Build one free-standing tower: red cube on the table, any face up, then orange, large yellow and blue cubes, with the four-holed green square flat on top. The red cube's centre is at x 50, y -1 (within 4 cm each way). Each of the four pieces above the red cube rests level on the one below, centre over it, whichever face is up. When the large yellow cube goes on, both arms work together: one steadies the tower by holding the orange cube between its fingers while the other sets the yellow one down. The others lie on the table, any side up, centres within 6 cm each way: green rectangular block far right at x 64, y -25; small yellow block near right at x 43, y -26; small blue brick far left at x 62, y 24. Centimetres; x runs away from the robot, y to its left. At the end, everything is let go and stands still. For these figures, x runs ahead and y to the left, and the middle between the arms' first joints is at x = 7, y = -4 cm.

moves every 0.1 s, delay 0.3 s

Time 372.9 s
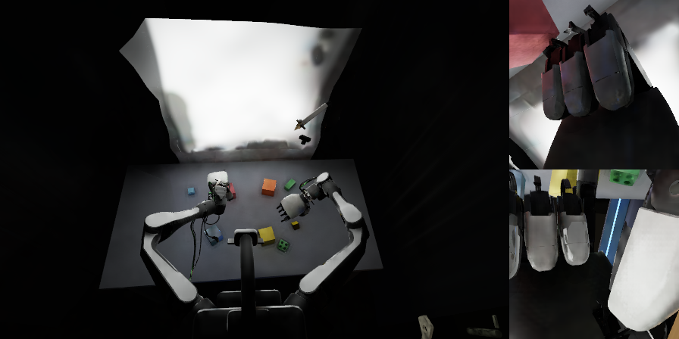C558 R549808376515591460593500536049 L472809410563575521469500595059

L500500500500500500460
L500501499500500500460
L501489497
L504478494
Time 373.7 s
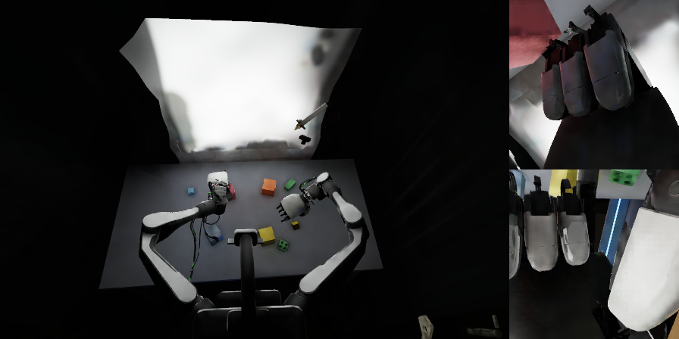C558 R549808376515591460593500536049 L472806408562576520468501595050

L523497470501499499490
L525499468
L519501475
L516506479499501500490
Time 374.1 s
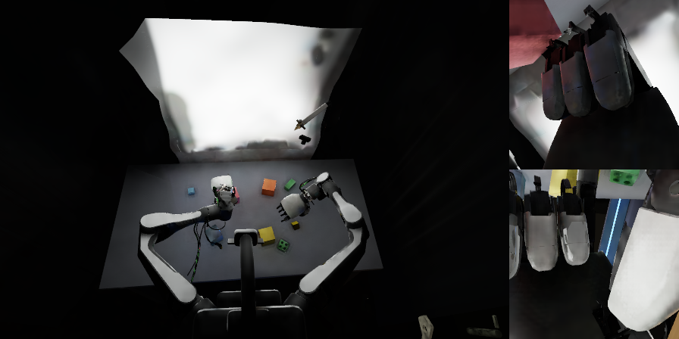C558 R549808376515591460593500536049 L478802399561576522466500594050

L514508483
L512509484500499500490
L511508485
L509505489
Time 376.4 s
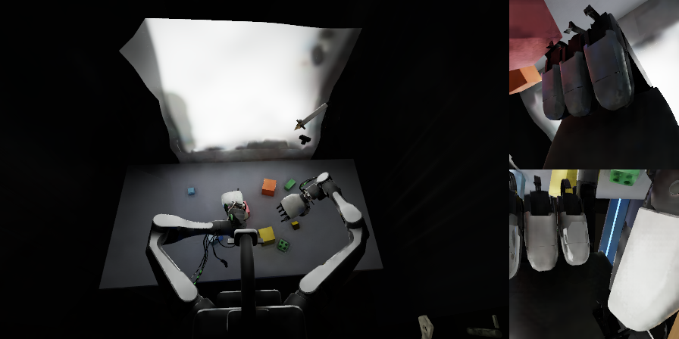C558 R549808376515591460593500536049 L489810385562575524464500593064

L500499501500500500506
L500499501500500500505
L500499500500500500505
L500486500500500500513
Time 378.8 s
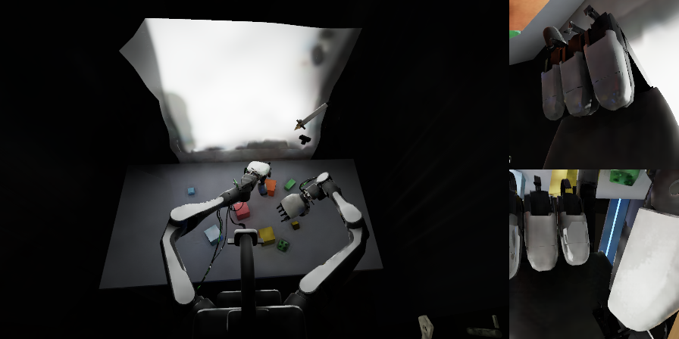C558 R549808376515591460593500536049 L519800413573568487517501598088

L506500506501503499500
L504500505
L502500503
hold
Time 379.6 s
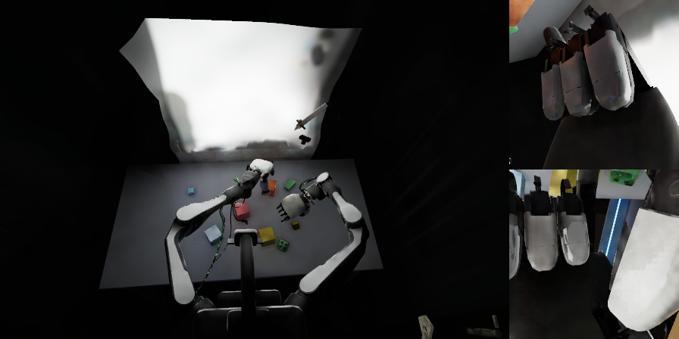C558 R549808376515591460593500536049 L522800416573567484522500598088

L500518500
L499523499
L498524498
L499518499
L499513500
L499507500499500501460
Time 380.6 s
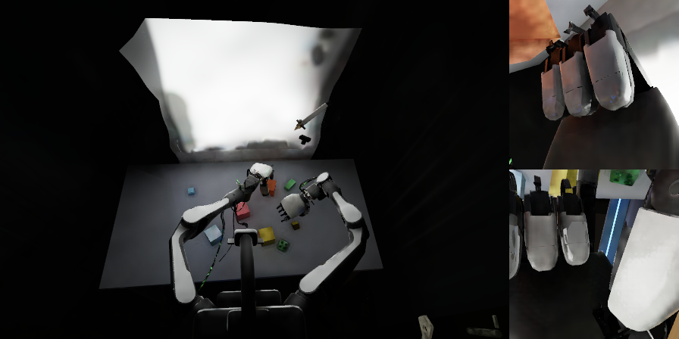C558 R549808376515591460593500536049 L522810417573567484522500598072

L500500500500500500460
L500500500500500500460
L500500500500500500460
L498489499
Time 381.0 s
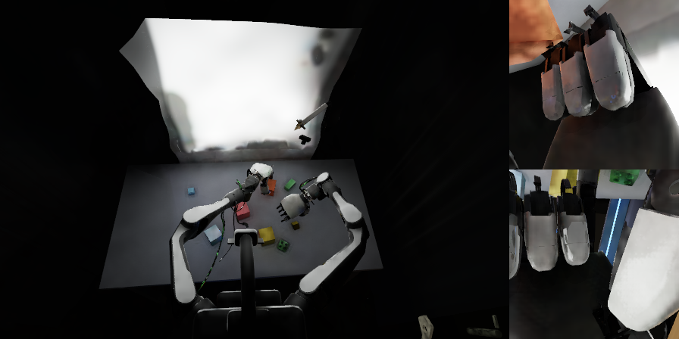C558 R549808376515591460593500536049 L522810417573567484522500598050

L497478497
L490469490500499499490
L481465486
L474471481501498499490
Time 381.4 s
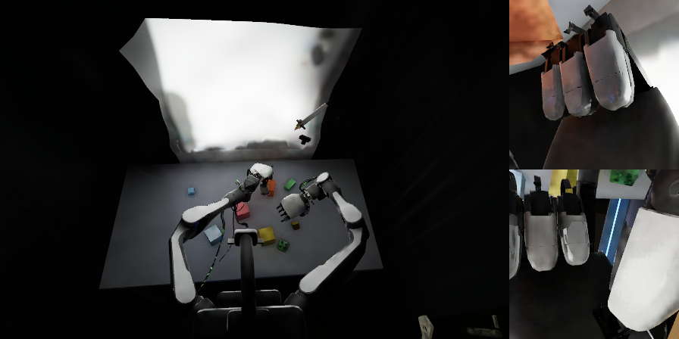C558 R549808376515591460593500536049 L521809416572567483522501598050

L471477479
L471480477500498500490
L472481477
L472483477
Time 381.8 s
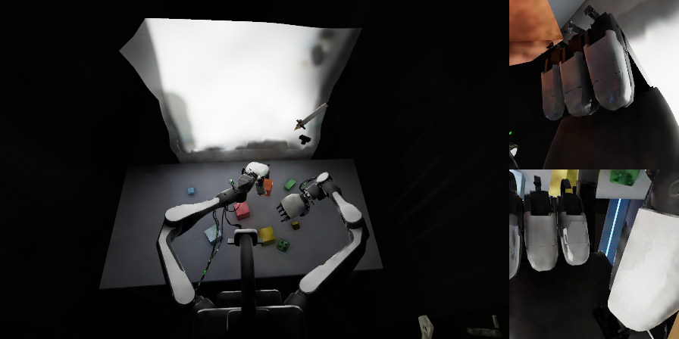C558 R549808376515591460593500536049 L515797410573567484521500598050

L471484476500499500490
L480490485
L480491484501498500490
L476491479
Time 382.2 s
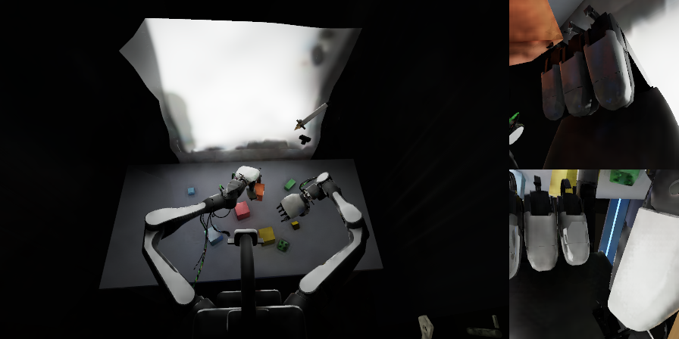C558 R549808376515591460593500536049 L506791400573566485519501598050

L474492476
L480496486
L483501489500498501490
L485504488
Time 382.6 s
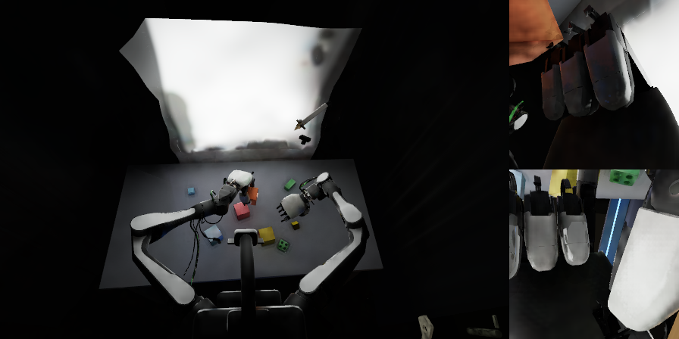C558 R549808376515591460593500536049 L498787393574566487518499598050

L486506486
L487506489
L491504493
L495505496
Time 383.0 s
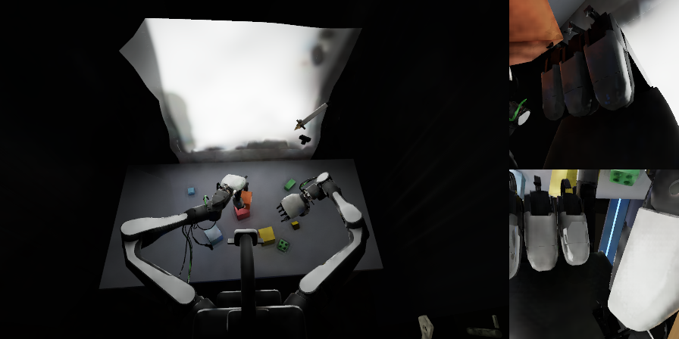C558 R549808376515591460593500536049 L492787388574566488516499599050

L499507498
L499509499
L499509499
L499509500
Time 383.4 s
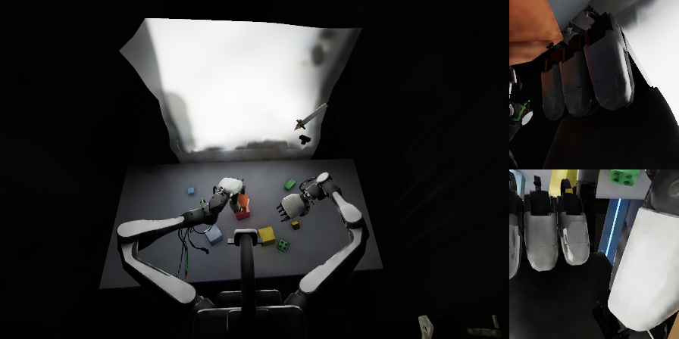C558 R549808376515591460593500536049 L489789386574567489516499599050

L499508500
L499505500
L499502500
hold
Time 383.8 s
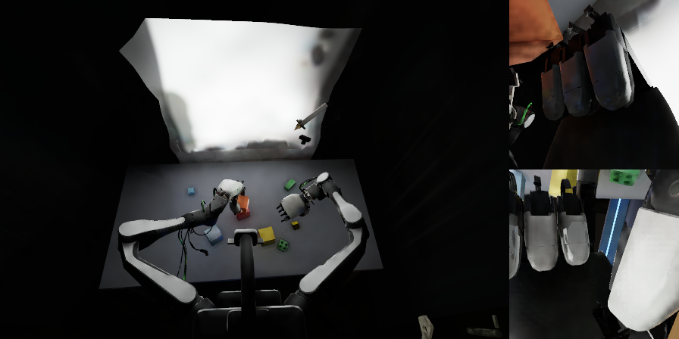C558 R549808376515591460593500536049 L489792386574567488516499599050

hold
R491493497499501499505 L501504501
R482485493498502499505 L502508501
R472481489498502500518 L501508500
R469480487497502501518 L501505499
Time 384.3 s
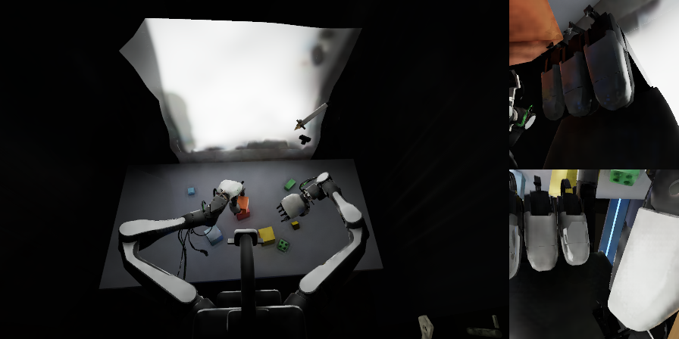C558 R549807375516590460594499535049 L489793386573567488516500599050

R475485489498501501514 L500502500
R475488489499501500528 L500502500499499500532
R472489488498502499526 L500502500499500500532
R468488487498501500519 L500501500500500500524
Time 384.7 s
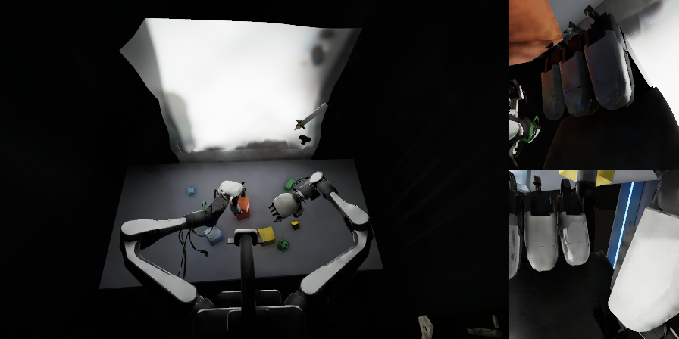C558 R539800371515588455595501532058 L489795386573567488516500599050

R466491486498501500518 L500501500500500500515
R464495484497502500514 L500501499500500500510
R469498486498501500511 L500500499500500500507
R472507488498500500507 L500500500500500500506
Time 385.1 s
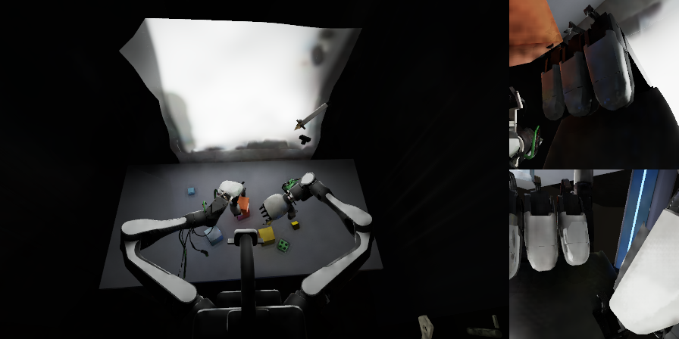C558 R529796366515586451596500528080 L489795386573567488516500599068

R475516489497501499505 L500500501500500500505
R484513492
R492506495 L495498501499500495513
R497501498 L489497502498500490513
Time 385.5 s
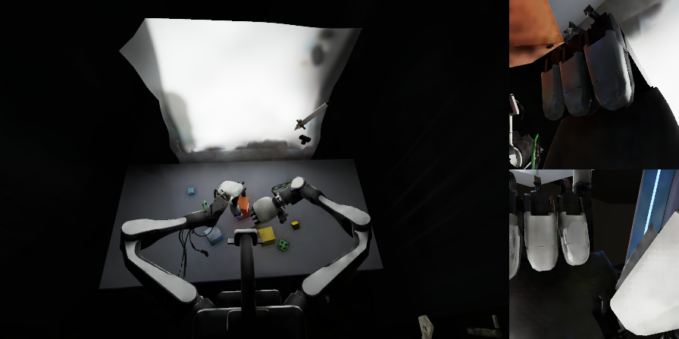C558 R519797362514584448597500526088 L489795386574567488516500599072

L482500504498500489511
L478502506498499489508
L481504504497499489506
L484505503497500489505
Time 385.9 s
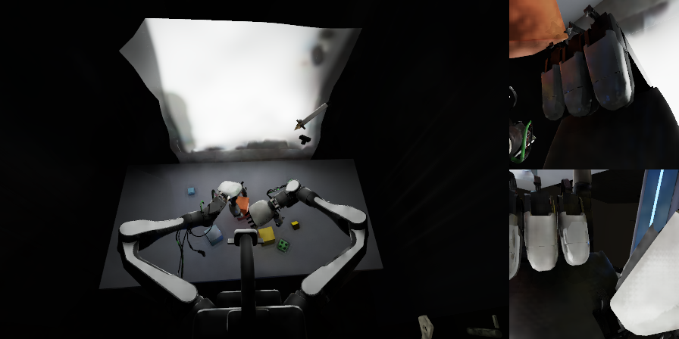C558 R516799360515584447597499526089 L490794385581557486517500599079

L487507503497500489505
L489509503498500489500
L493510502498500487500
L497511502498500487500
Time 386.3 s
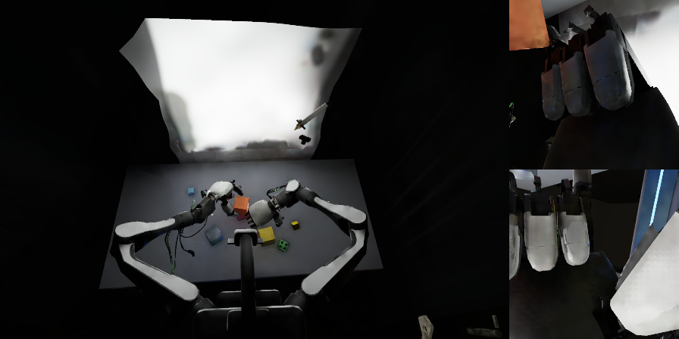C558 R516799360515584447597499526089 L486794386591538485517500599082

L499510502499500493500
L501508501500500496496
L504505500499500494500
L505507499498500492500
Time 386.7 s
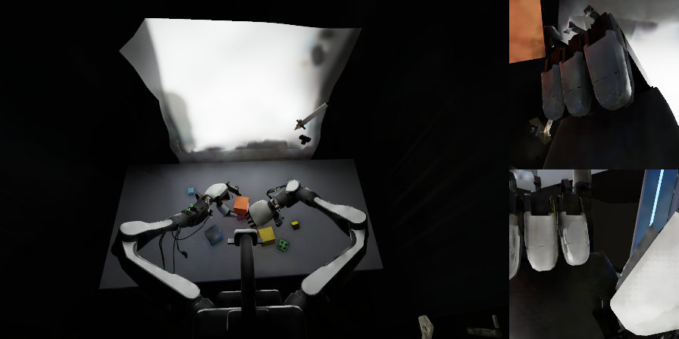C558 R516799360515584447597499526089 L484796386597520483517501599082

L505508499499500492500
L503507500500500496500
L501504501500500499483
L500501501500500500483
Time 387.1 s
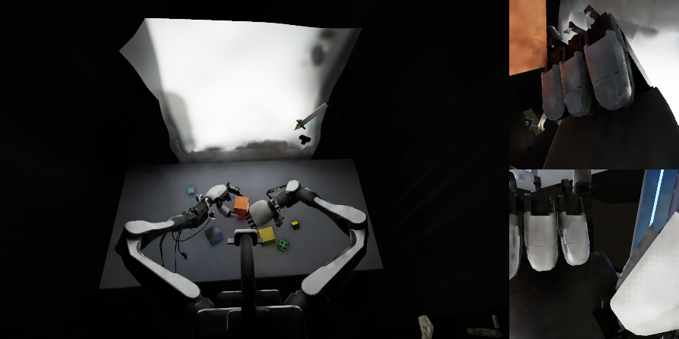C558 R516799360515584447597499526089 L485798386598509483517501599083

L499500501500500500488
hold
hold
hold
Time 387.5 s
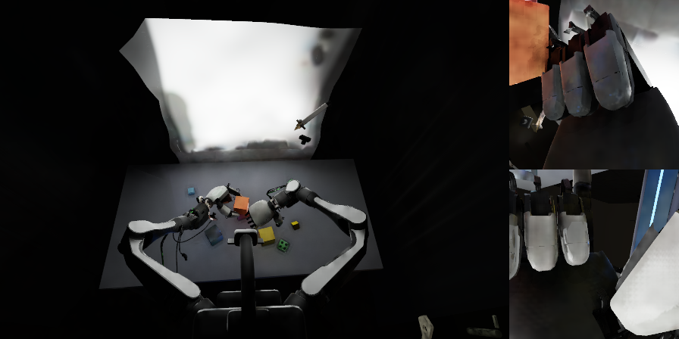C558 R516799360515584447597499526089 L486799386598507483517501599069

hold
L500500500500500500480
L500500500500500500480
L500500500500500500487
L500500500500500500495
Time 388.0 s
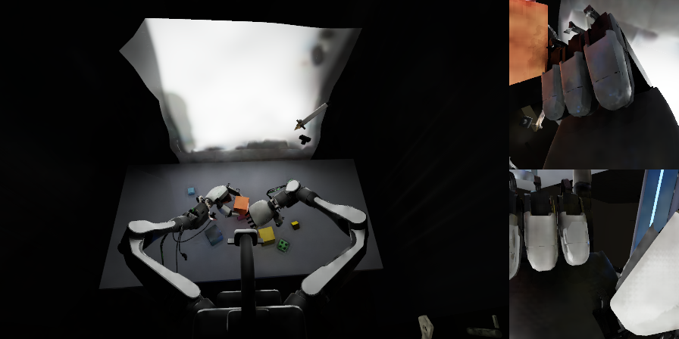C558 R516799360515584447597499526089 L486799386598507483517501599064

hold
hold
hold
hold
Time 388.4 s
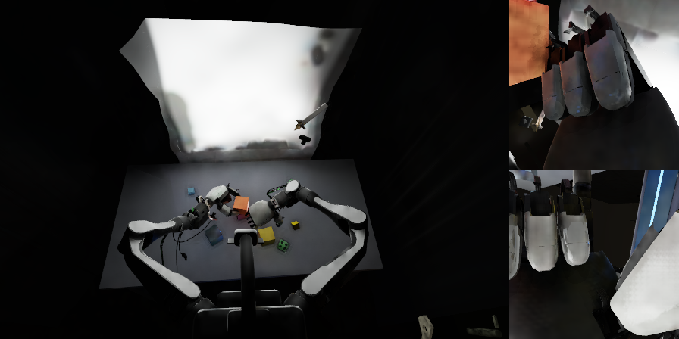C558 R516799360515584447597499526089 L486799386598507483517501599052

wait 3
R501505494
R502510487
R504515485
R504518488
R503517493
R502515495
R500512497
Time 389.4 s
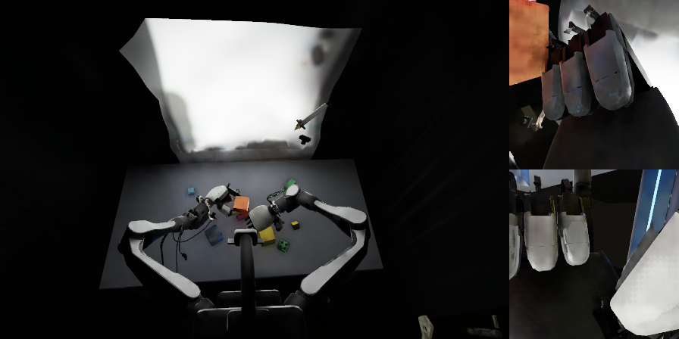C558 R516804356515584447597499526089 L486799386598507483517501599051

R500510498
R500506500500501501460
R500502501500501500460
R501501502500500500460
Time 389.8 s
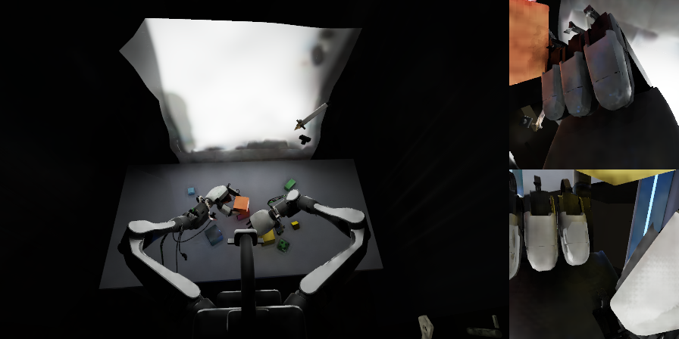C558 R517809353515583447596499526089 L486799386598507483517501599051

R501500502501500500460
R500501502501500500460
R500500501500500500460
R500500501500500500460
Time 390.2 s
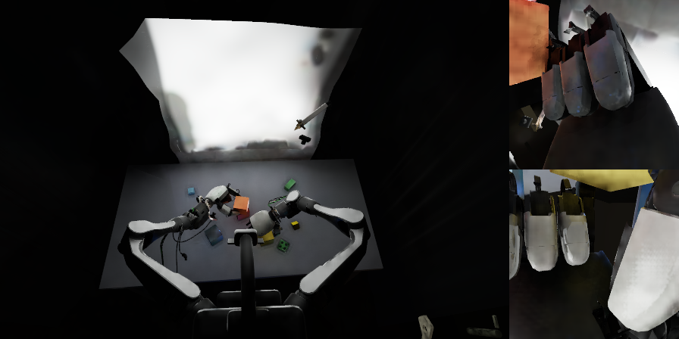C558 R517810353514583446597500525052 L486799386598507483517501599051

R500500501500500500460
R500489501
R500478501
R496466504
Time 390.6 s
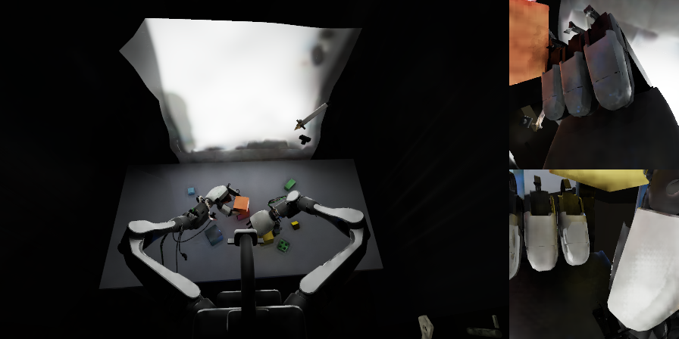C558 R517810353514583447597500525050 L486799386598507483517501599051

R493459505
R487455512
R482453517500500502490
R476454524
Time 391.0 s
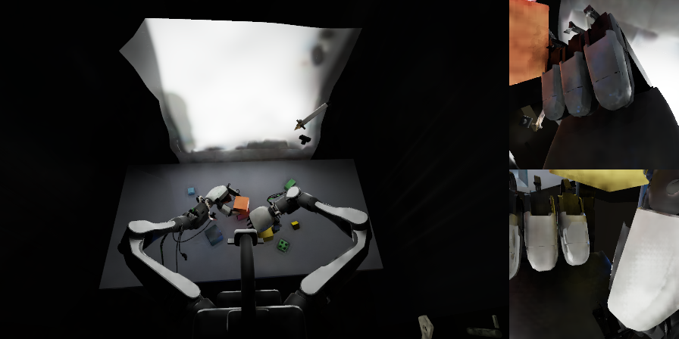C558 R516801355514583446597499524050 L486799386598507483517501599051

R473458529501501501490
R470464534
R468468537501501501490
R470478535501502501490
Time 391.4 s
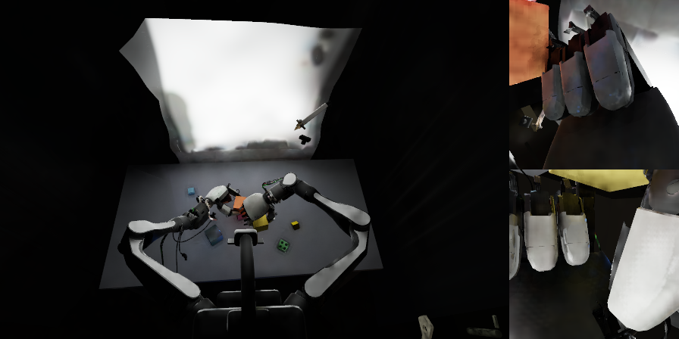C558 R509783361513582445597500524050 L486799386598507483517501599051

R473486532
R478492527500501499490
R487496517
R489501513500501500490
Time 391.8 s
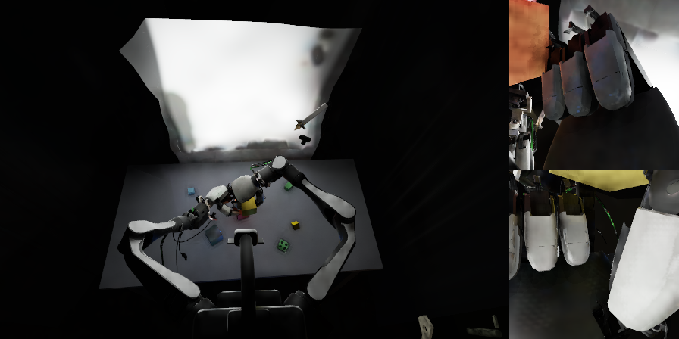C558 R497772374511583446598501521050 L486799386598507483517501599051

R490506512
R491508514500502500490
R492507511
R494504506
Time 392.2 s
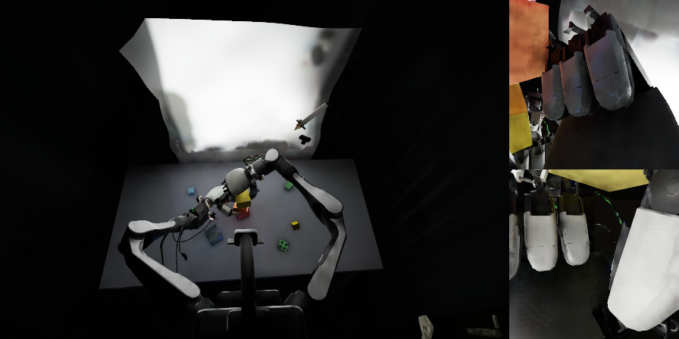C558 R492771381511583446598500521050 L486799386598507483517501599051

R497505503
R499507500
R500508500
R500508500
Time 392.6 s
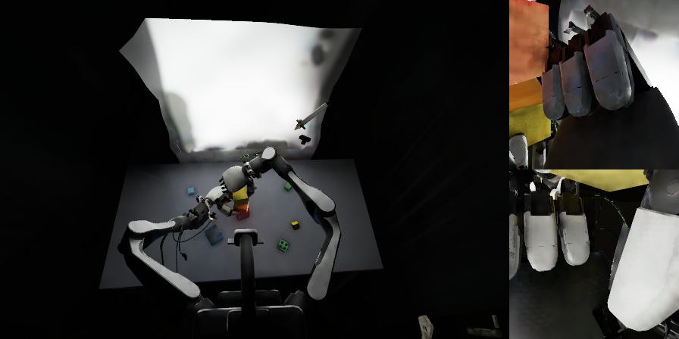C558 R489774385511584446598500519050 L486799386598507483517501599051

R499507500
R499506500
R499504500
hold
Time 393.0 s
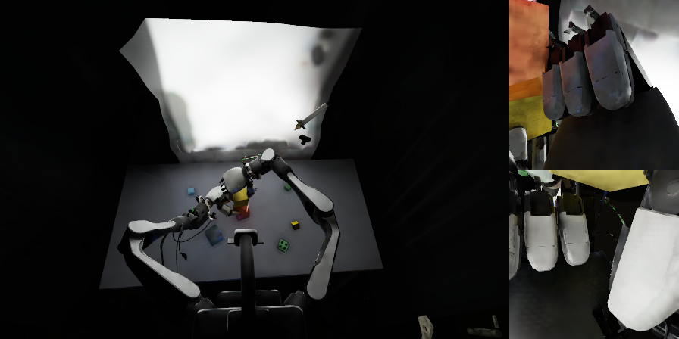C558 R489777385511584446598500519050 L486799386598507483517501599051

hold
hold
hold
R502502498
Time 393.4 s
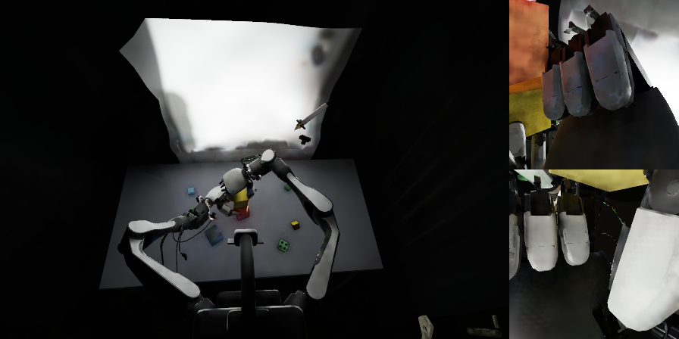C558 R489778385511583446598499519050 L486799386598507483517501599051

R504505496
R504505496
R503503498
R501502500
R501502500
R501502500501501500534
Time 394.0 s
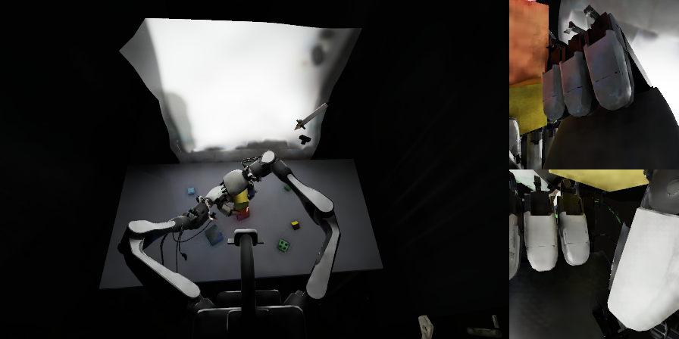C558 R490779384511583446598500520050 L486799386598507483517501599051

R501502500500501500534
R501501500500500499527
R502501500500500499515
R501500500500500500510
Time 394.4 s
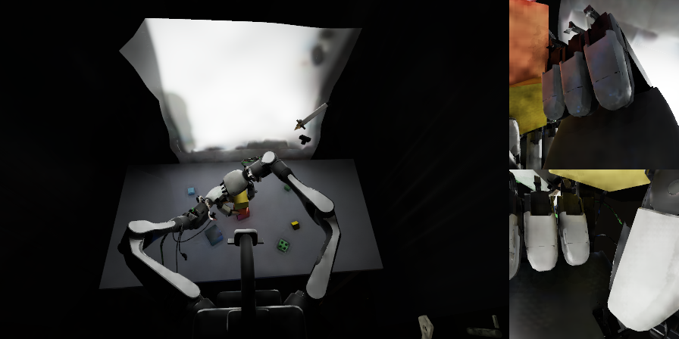C558 R490780384510583446598500519056 L486799386598507483517501599051

R501500500500500500507
R501500500500500500505
R500500500500500500505
hold
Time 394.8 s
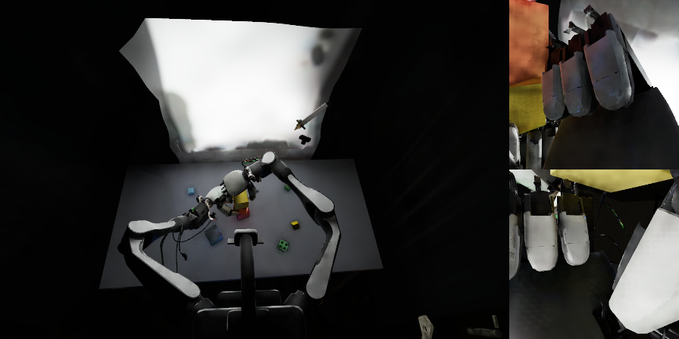C558 R490780384510583446598500519072 L486799386598507483517501599051

hold
R500487500500500500512
R500473500500500500512
R507466494500503501500 L500500500500500500540
R513467487499506501496 L500500500500500500540
R514479487499505501500 L500500500500500500528
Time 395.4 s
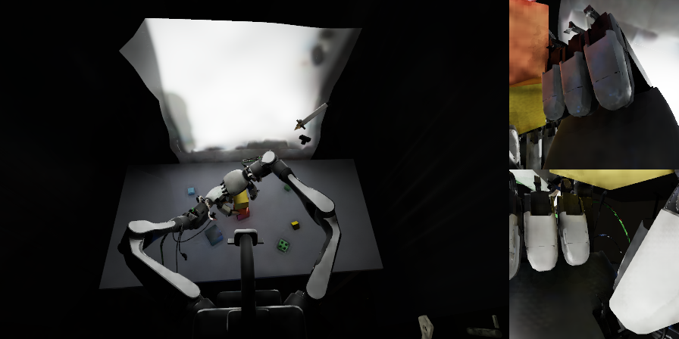C558 R490778384511583446598499518077 L486799386598507483517501599051

R520496485500505500500 L500500500500500500516
R525506479499507500500 L500500500500500500510
R530509475498507500500 L500500500500500500507
R530514475498508500500 L500500500500500500505
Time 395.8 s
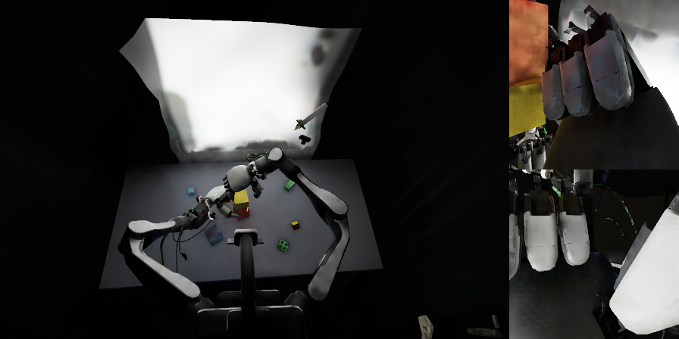C558 R494767380506582443599501511080 L486799386598507483517501599078

R528518477499509500500
R528520477499509499500
R518512485499505499500
R517513486500506500495 L492499502500500500510
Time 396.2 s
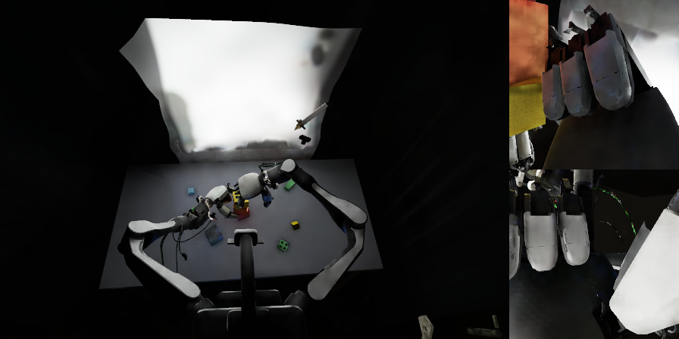C558 R505771372500581442600500501079 L486799386598507483517501599082

R518518485501508501495 L483497503500500500510
R525524479499509499500 L476498505501500501509
R518516487499506499500 L481499506501499502506
R516515488499507500500 L480498506
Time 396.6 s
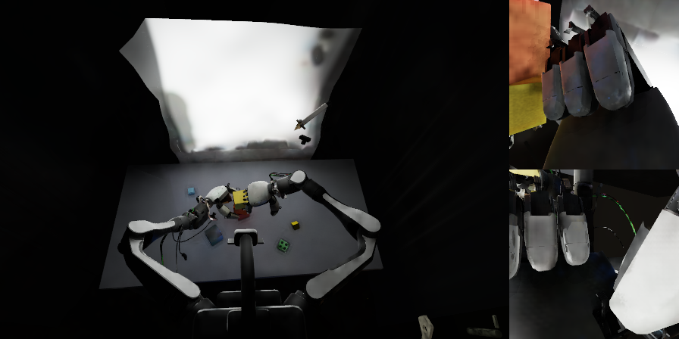C558 R512777367494581442600501491077 L485799386598506482518501598085

R517520487500509500500 L476496505501501502500
R524527481499510498500 L471498505501502504500
R517518488499506498500 L477498507501499503500
R516518488499507498500 L483498503502501506496
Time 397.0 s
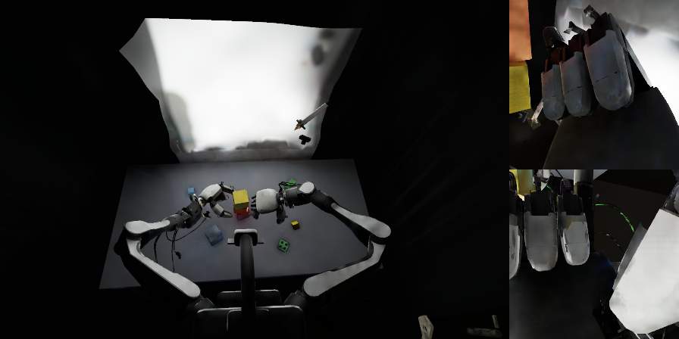C558 R519784362487581443598502481075 L478798387598506482518501598088

R517523489501509500500 L486499496503505509500
R523530482499510498500 L485498494503507510500
R517519488499507497500 L491496498502504505500
R515518488499507498500 L491497496503504506500
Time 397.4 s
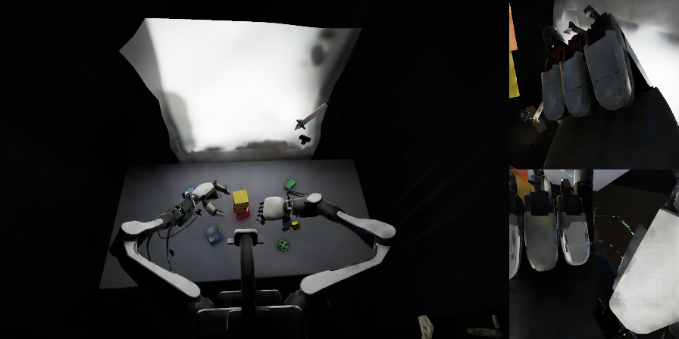C558 R525792358481582446596502471075 L470797388597514479521500598088

R515523489501509500500 L490498490503506509500
R517526484498508498500 L492498489503506509500
R515525485498507498500 L491497488505508510504
R512524488500508500500 L491498483506510511500
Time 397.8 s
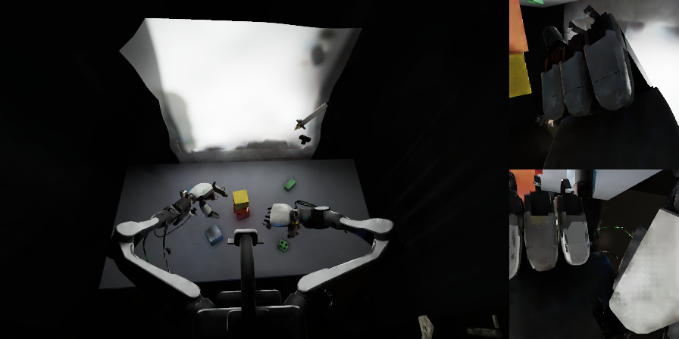C558 R532801355475583450591502459075 L466797385593525472529500596088

R507517489498504500500 L492498481506511512500
R500507491 L493498481506511512500
R497501498 L494499482507512511500
R498500500 L495499481508512511500
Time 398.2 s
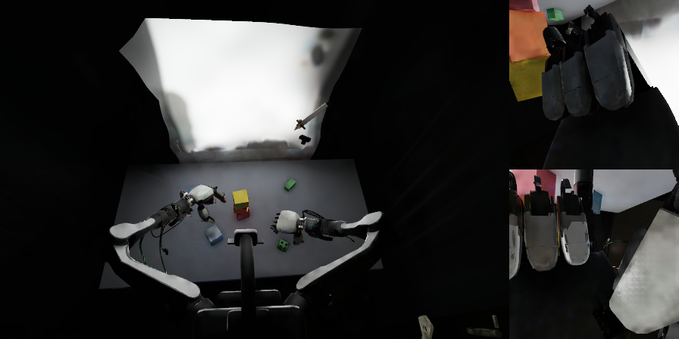C558 R540810352473585454586500449075 L463797378583541462542499591088

L495500481508512510505
L497499480508512509505
L497500481508512510500
L498500480508512509500
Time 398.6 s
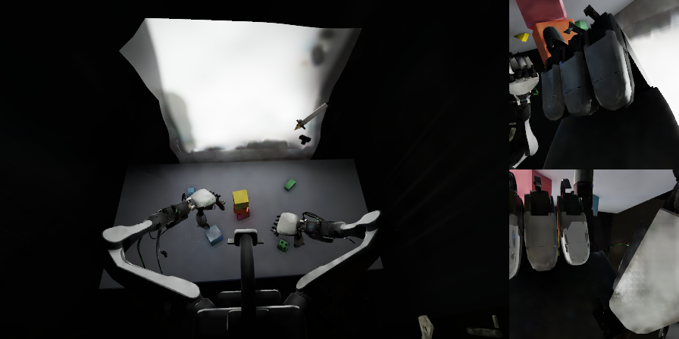C558 R540811350473584453586499449075 L460798371567559454557499582088

L499499488505507505500
L499500489504506504500
L498501489505508506500
L499501488505508505500
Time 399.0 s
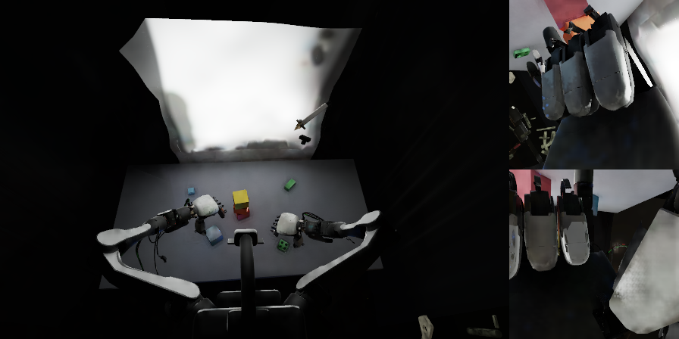C558 R539811350472584452586499449075 L459798364551572452570498571088

L500500493503505503500
L499501493502504502500
L499501493503505503500
L499501491503505504500
